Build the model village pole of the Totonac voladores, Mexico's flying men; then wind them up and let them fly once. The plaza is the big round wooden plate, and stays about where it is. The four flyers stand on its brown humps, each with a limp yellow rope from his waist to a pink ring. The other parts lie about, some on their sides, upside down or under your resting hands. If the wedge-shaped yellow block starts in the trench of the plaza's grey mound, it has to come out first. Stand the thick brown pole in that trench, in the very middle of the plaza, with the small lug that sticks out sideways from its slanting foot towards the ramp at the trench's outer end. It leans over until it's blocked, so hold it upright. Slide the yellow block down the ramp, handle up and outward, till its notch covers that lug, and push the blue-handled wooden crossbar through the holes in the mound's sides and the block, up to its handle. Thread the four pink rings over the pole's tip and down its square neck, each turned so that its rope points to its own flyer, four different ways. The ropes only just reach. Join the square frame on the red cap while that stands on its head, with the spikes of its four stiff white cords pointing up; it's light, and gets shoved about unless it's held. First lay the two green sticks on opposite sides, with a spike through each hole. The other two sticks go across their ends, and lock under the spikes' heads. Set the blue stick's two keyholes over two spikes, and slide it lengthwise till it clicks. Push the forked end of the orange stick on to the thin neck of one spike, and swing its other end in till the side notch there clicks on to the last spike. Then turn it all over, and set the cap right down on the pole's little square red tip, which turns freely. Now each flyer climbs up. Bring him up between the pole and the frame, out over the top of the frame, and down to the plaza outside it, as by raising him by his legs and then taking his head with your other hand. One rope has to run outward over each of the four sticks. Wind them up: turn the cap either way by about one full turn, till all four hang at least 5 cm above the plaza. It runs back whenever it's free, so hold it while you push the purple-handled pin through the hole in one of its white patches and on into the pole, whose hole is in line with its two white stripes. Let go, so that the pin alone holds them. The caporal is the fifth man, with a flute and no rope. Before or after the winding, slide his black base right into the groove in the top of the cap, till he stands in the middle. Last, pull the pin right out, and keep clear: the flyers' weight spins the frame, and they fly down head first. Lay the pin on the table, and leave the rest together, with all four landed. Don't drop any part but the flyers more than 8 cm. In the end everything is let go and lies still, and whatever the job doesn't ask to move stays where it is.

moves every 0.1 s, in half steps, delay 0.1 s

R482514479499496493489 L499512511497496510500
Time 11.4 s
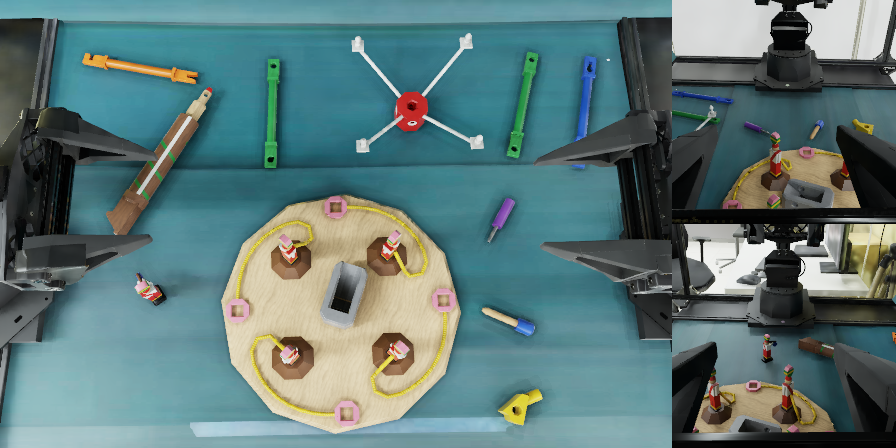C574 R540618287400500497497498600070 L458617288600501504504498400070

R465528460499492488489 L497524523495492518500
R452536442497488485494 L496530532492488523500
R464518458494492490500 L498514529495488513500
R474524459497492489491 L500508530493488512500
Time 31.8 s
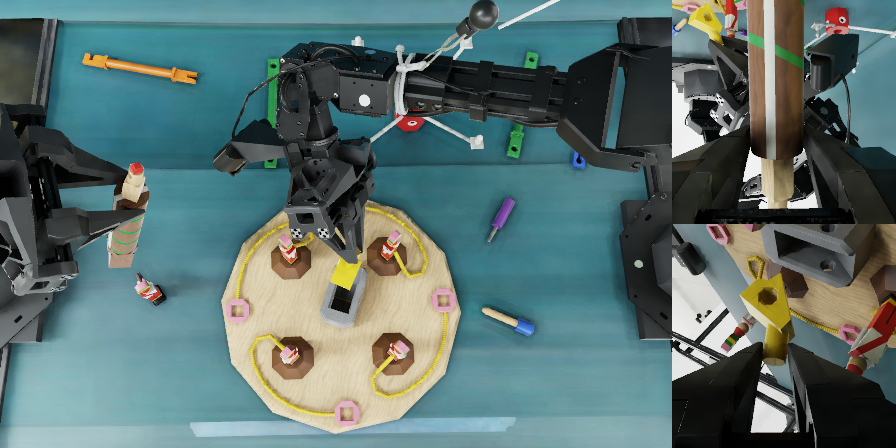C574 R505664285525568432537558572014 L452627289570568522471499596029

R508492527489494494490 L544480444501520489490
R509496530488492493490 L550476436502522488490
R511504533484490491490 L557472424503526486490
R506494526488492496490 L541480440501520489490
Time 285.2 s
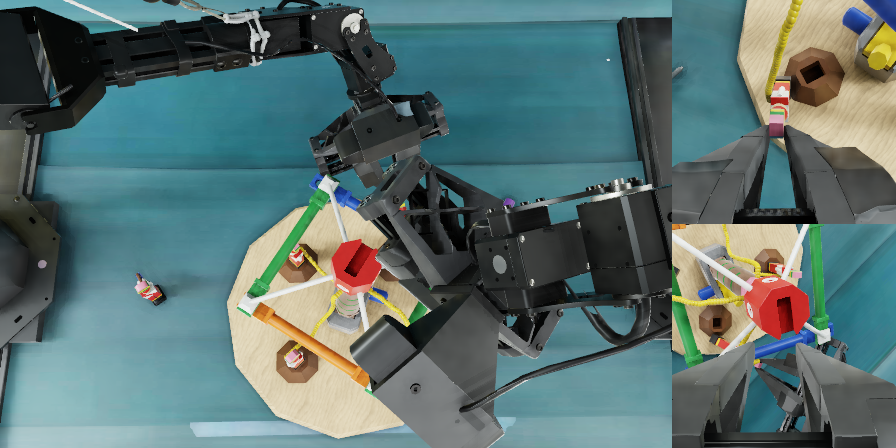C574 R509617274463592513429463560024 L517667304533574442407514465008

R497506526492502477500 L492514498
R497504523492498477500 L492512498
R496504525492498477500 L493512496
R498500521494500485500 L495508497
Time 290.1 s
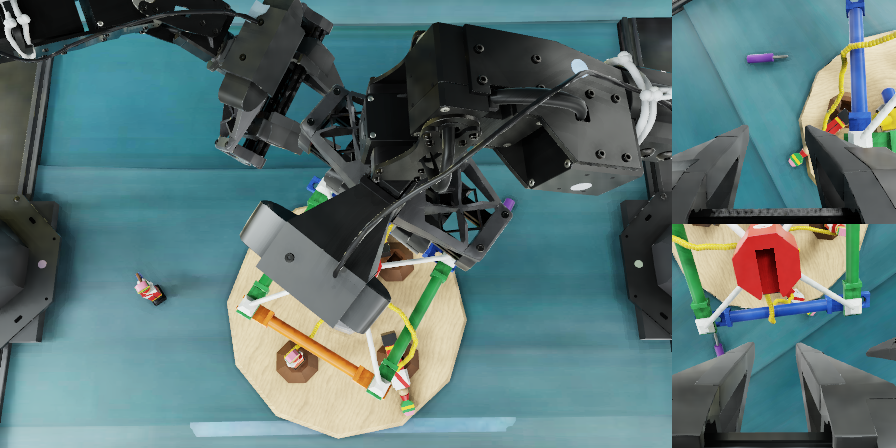C574 R508620285495600500421496561024 L500633309580555476460521411033

L462508443488478493500
L458514443487476495500
L456516435484474496500
L468514453489484499500
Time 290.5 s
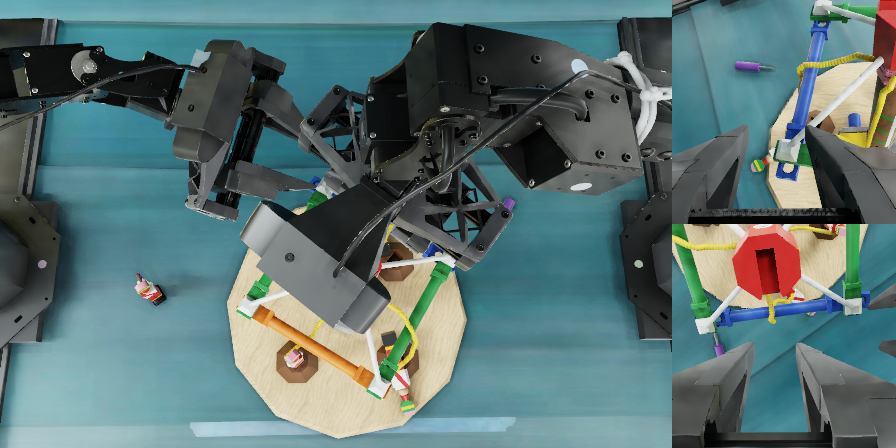C574 R508620285495600500421496561024 L493632298586548484474515405033

L467518455491486500500
L460520451489484499500
L456520435487484495500
L468520451491490500500
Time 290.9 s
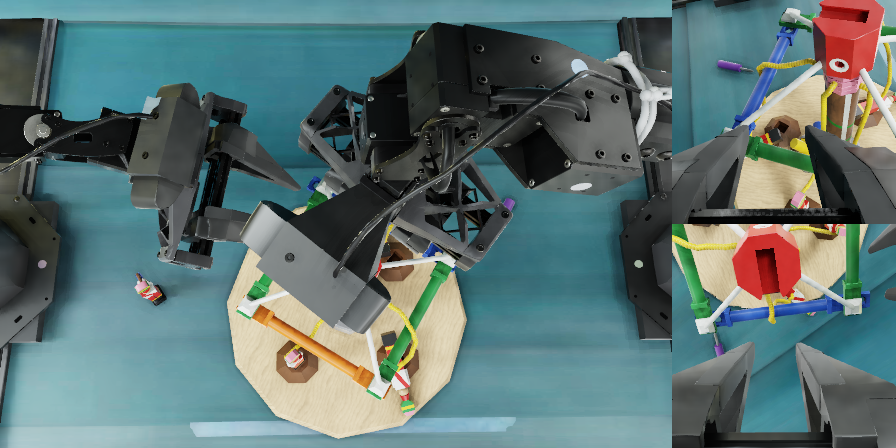C574 R508620285495600500421496561024 L487631288590543489484508402033

L467522455488490501500
L464522453489490499500
L456524438488490498500
L468524453491494500500
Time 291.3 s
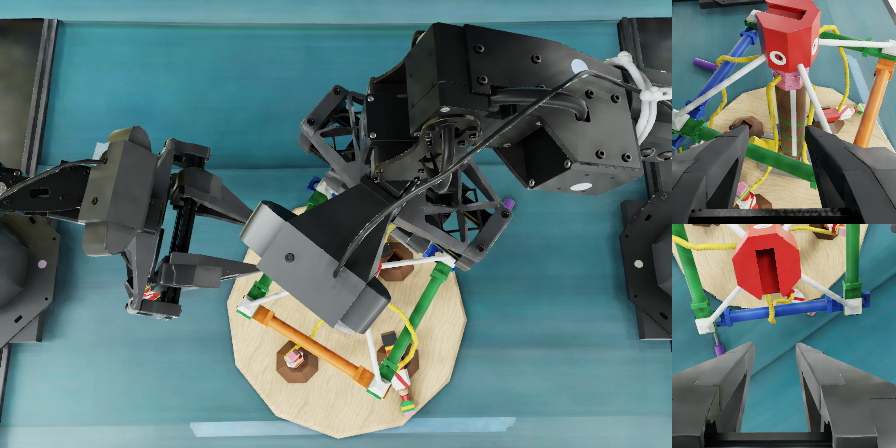C574 R508620285495600500421496561024 L481630278592538490490499401033

L470522454490496497500
L465524451488494496500
L460522435492500493500
L471520453
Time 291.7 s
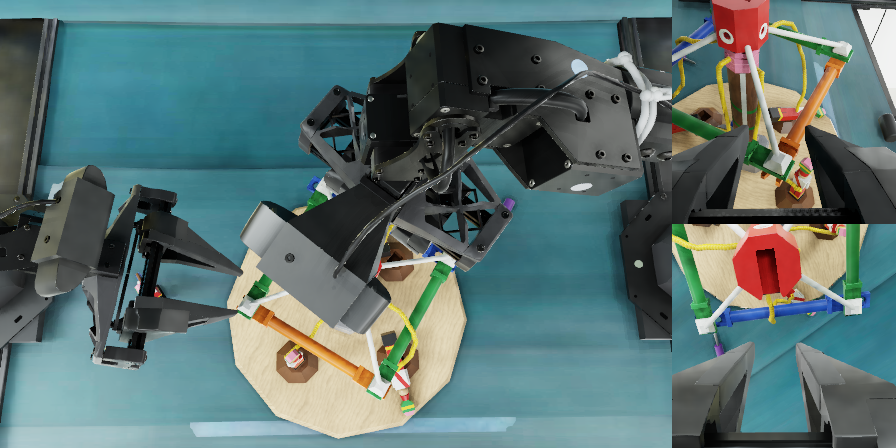C574 R508620285495600500421496561024 L475631267594534489493487401033

L471522457496500500500
L467522452491496500500
L458520434489500499500
L471520453496500500500
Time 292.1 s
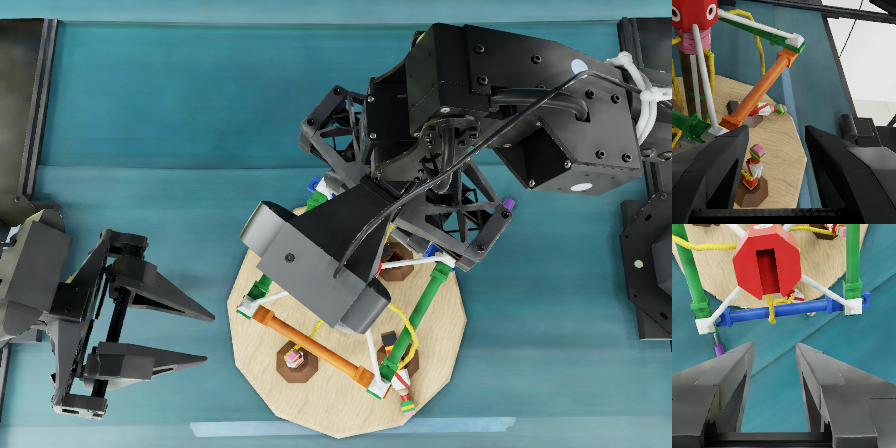C574 R508620285495600500421496561024 L469630257595530486493478403033

L481542460499490506500
L486562463500480509500
L490556465502484508500
L505562482513480509500
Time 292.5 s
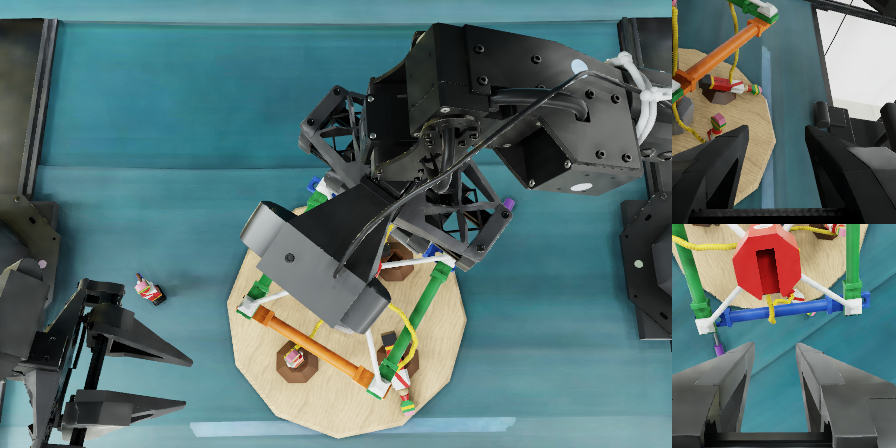C574 R508620285495600500421496561024 L464636249594532490499471404033

L524572502519468510500
L520558504517476507500
L518558501520476504500
L524568502522468505500
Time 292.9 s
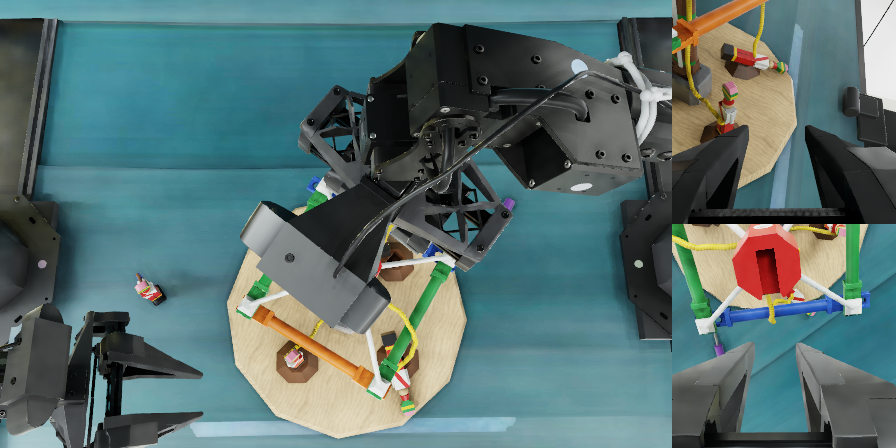C574 R508620285495600500421496561024 L467646247592538506516476404033

L526576503526462503500
L526578503527462501500
L525576504529462497500
L523572503528462495500
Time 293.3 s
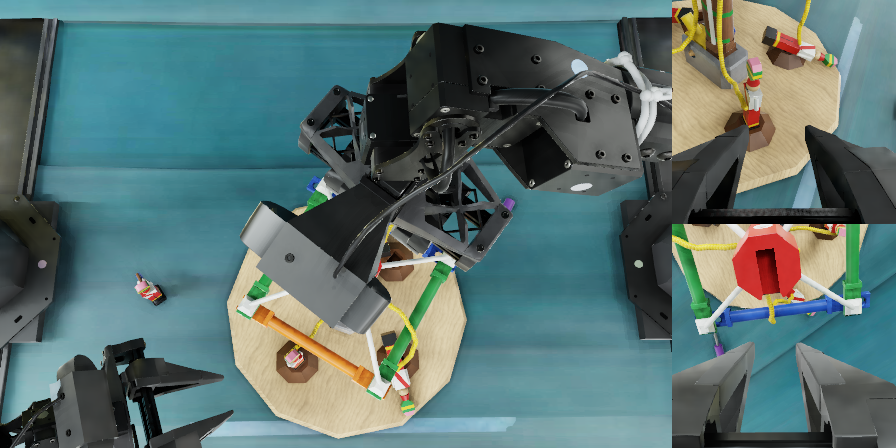C574 R508620285495600500421496561024 L471659247587538531538487409033

L522570505528462490500
L520568504526462489500
L519564506525464488500
L519554506523468487500
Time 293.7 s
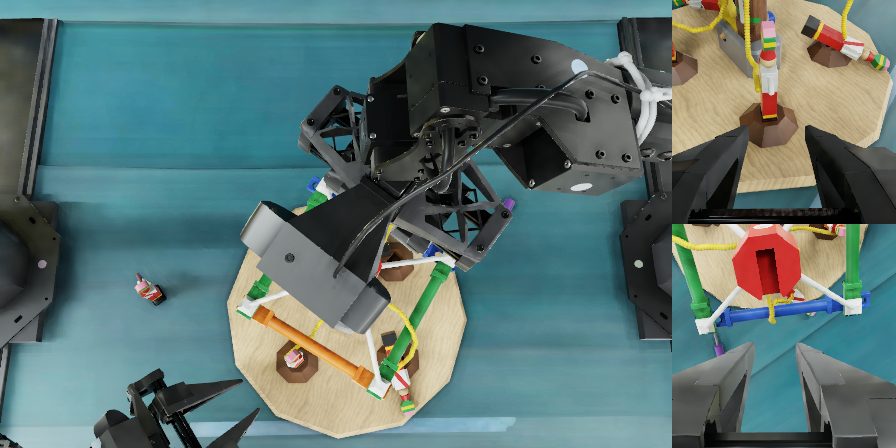C574 R508620285495600500421496561024 L475671247578529556560496420033

L516544509520474488500
L517528518514484491500
L520516527510490494500
L521510528509494496500
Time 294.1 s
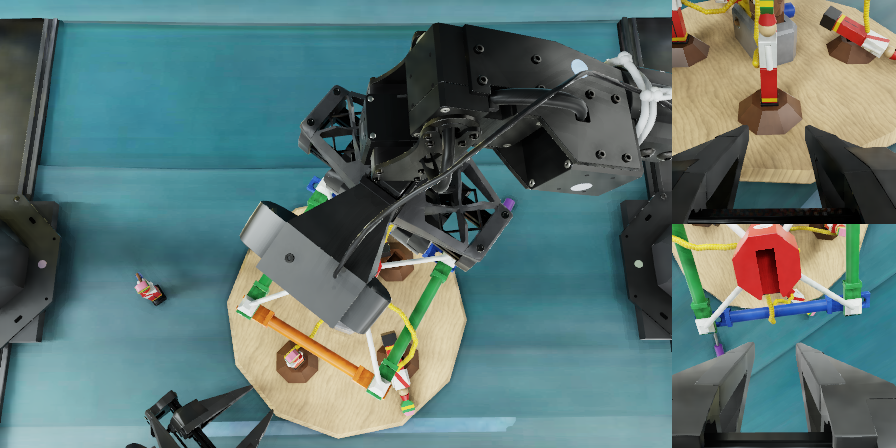C574 R508620285495600500421496561024 L477679247570521568570497428033

L518508526508496498500
L517506523508496498500
L515506522508496498500
L515506522508498498500
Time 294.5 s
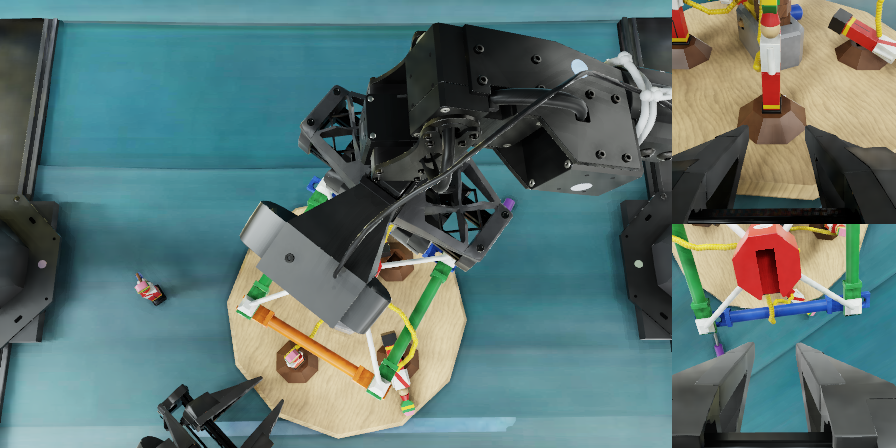C574 R508620285495600500421496561024 L480680249568520570572497431033

L514504521508498498500
L511502517508498498500
L509500514507500499500
L505498512505500498500
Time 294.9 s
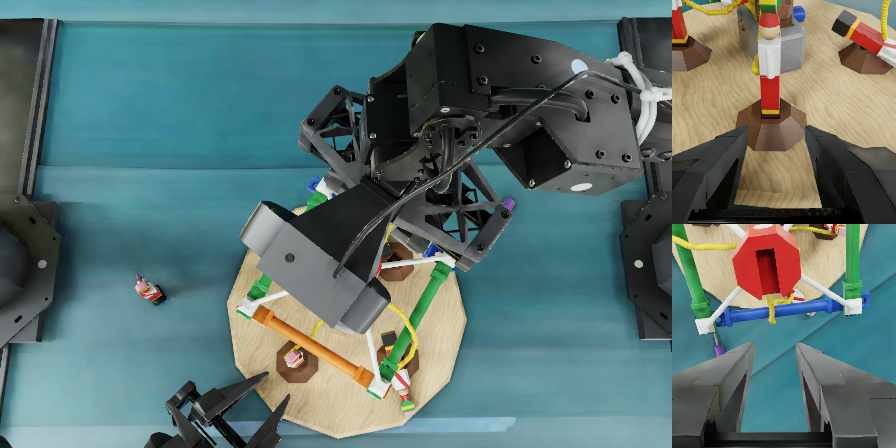C574 R508620285495600500421496561024 L481681250567519572573497432033

L504498514507500499500
L504498514507500499500
L504500514507500499500
L503500511
L501500507
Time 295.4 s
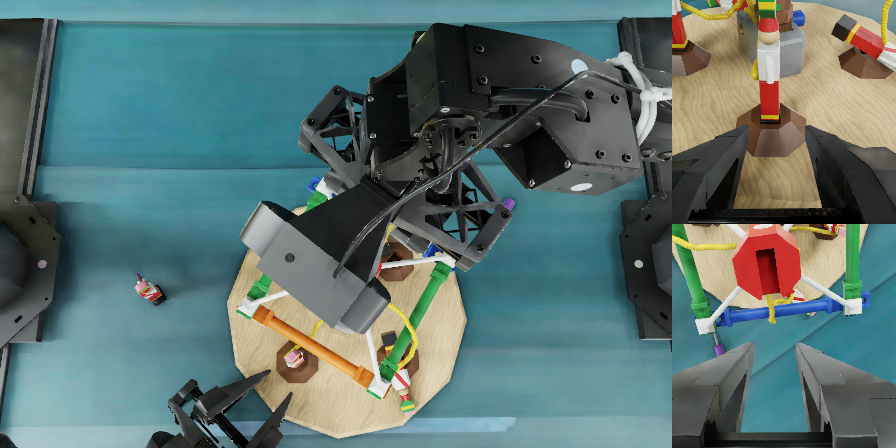C574 R508620285495600500421496561024 L482681251567517572573498432033

L498500504
L498502504
L498502504
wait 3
R484494475 L507502513501502503500
R469484452 L512504525
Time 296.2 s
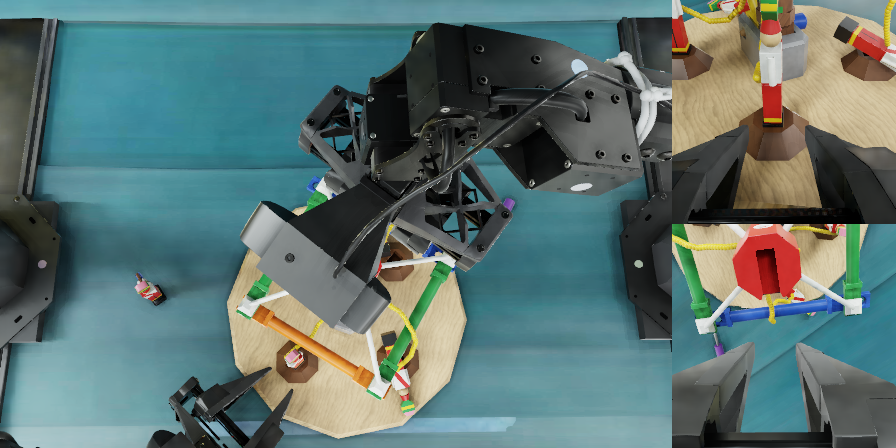C574 R508619284495600500421496561024 L482681252568516572573499432033

R467484443 L516504529
R465502438 L517502523
R462520441 L516500513
R461530442 L515500510
